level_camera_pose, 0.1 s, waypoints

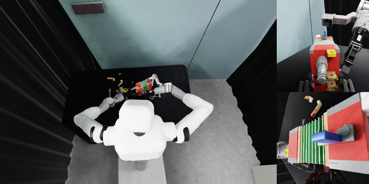R 43 1192 643, -77 62 15, 63 70 34, 14. L -13 1186 671, 88 0 47, 47 0 -88, 60. Camera 1278, 0 88 48, 100 0 0
R511798411423562515563570534014 L497797418588500547547500412060

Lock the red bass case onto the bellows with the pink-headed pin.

R510798412423561517563570534000 L497797418589499545545500411019
